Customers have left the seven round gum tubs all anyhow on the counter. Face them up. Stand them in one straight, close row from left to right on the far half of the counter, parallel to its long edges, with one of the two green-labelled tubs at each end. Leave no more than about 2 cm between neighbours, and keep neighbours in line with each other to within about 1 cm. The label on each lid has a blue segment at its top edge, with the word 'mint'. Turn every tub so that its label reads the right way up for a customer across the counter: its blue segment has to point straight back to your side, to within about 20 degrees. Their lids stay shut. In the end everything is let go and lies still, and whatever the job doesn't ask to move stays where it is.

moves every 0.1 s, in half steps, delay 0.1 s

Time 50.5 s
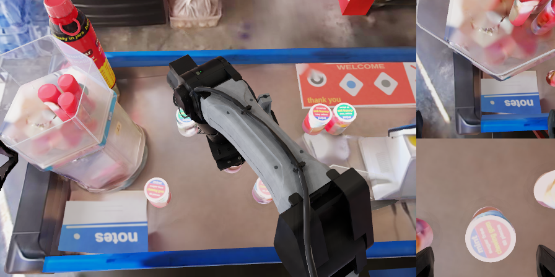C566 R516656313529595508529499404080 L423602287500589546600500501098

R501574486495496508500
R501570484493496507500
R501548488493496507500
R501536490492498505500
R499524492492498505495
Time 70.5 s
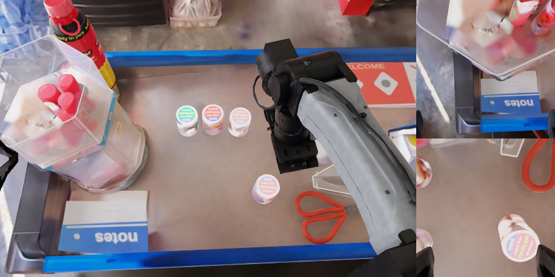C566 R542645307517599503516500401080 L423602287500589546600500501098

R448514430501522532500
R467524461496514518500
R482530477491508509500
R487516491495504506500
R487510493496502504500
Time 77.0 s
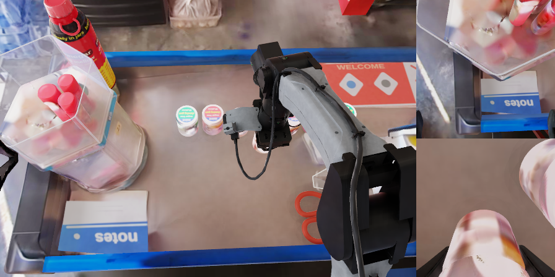C566 R533668322500600498491502600050 L423602287500589546600500501098

R511488515
R511488515
R511488515
R511488515
R511488515
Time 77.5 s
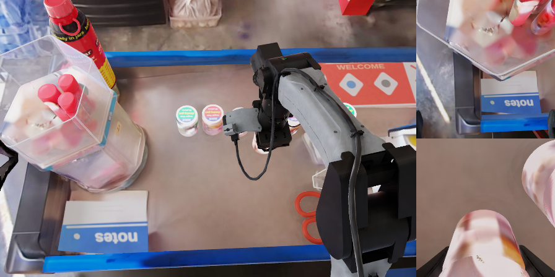C566 R533668322500600498489502599050 L423602287500589546600500501098

R509488513
R507492507
R504496504
hold
hold
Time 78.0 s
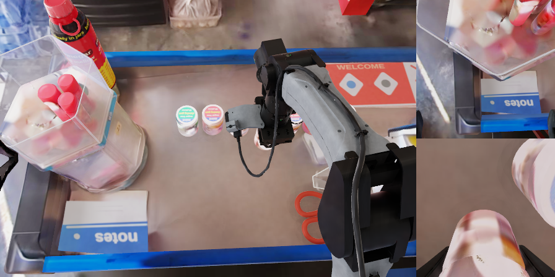C566 R535667324500600500489500599050 L423602287500589546600500501098

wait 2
R501498514
R499500530502500498500
R498504544
R500508548
R502512542
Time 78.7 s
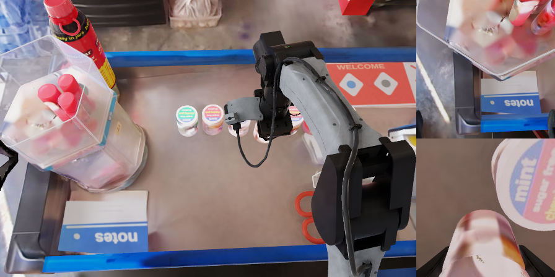C566 R534666329500600500489500599050 L423602287500589546600500501098

R503516536
R502516522
R501514516
R503510506
R502508502
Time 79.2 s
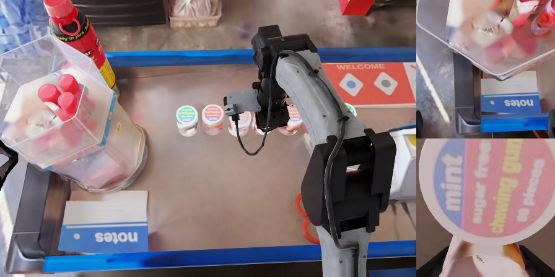C566 R534670335500600500489500599050 L423602287500589546600500501098

R502504500500500500526
R502504498500500500526
R502504498500500500514
R502504498
R502490498
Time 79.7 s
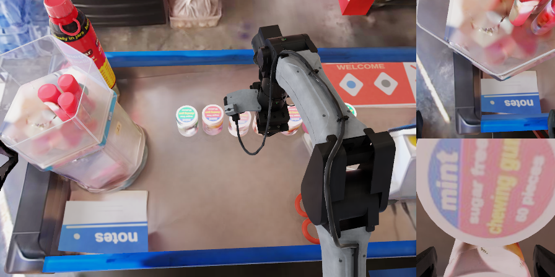C566 R534670336500600500489500599075 L423602287500589546600500501098

R502478500502500500500
R498434502508504505500
R494398501511510511500
R503366486514532521500
R512348473517552531500
R531362443517574537500
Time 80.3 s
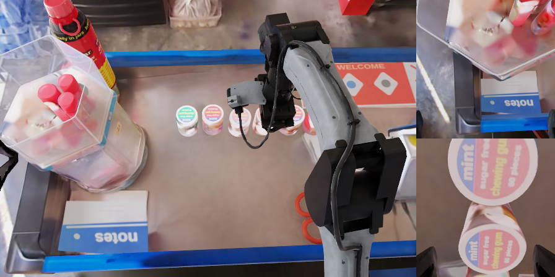C566 R536659334496600501496498600075 L423602287500589546600500501098

R543394418511586539500
R552422399508596542500
R553438389504602542500
R552426387510606541500
R551408391518608541500
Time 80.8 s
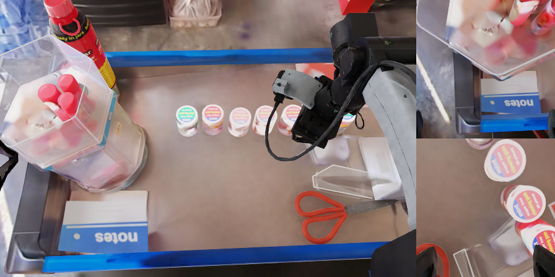C566 R550640318482597517551494586075 L423602287500589546600500501098

R553392395525610534500
R558390399531610529500
R554400407530602525500
R551414413528596522500
R540440432520578518500
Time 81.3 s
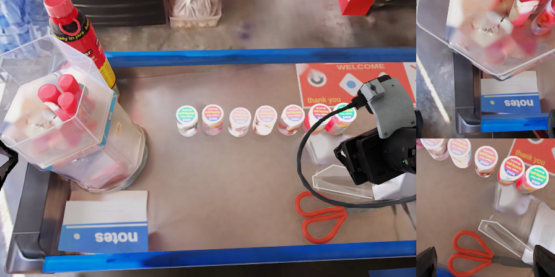C566 R563616298489586550594492534075 L423602287500589546600500501098

R533460445515564515500
R521494468503544512500
R513514487497530510500
R505522494495518508500
R501522494495512506500
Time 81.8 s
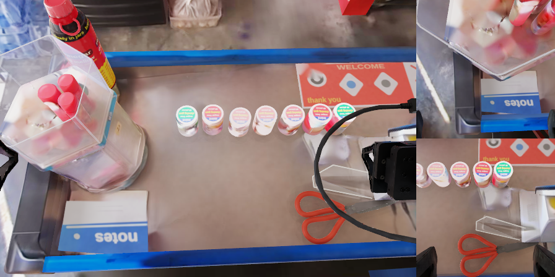C566 R569607292500580560600497503075 L423602287500589546600500501098

R501520494494508505500
R499520494496506502500
R499518494496504502500
R499518494496504502500
R499516494
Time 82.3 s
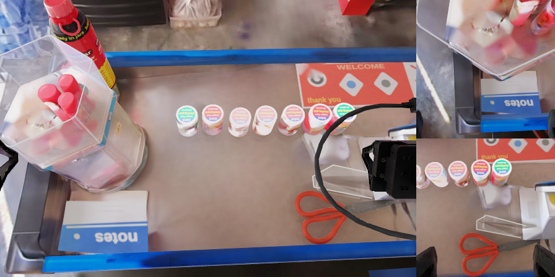C566 R569608292501581559600498501075 L423602287500589546600500501098

R499516494
R499516494
R499516494
R499516494
R500512496
R500504496
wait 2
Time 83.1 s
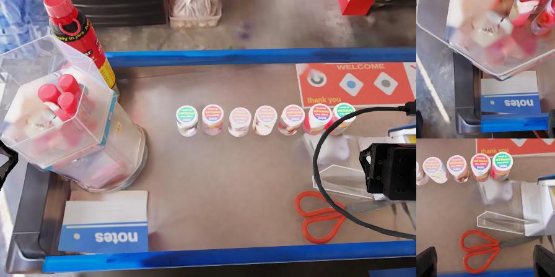C566 R569610291501582557600500499075 L423602287500589546600500501098

hold
hold
R498496500
R500496500
hold
hold
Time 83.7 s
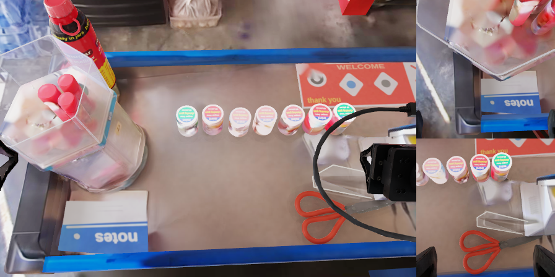C566 R569610291501582558600499499075 L423602287500589546600500501098

hold
hold
hold
hold
hold
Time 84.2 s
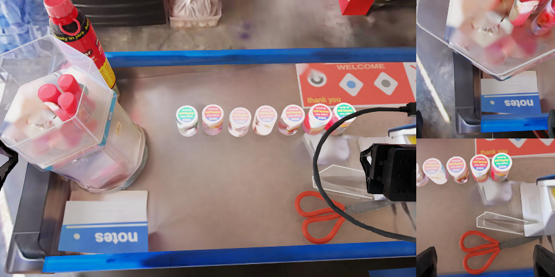C566 R569610291501582558600499499075 L423602287500589546600500501098

hold
hold
hold
hold
hold
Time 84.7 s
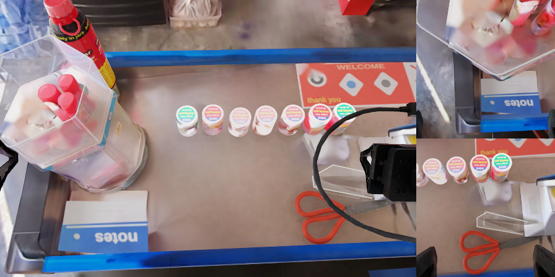C566 R569610291501582558600499499075 L423602287500589546600500501098

done
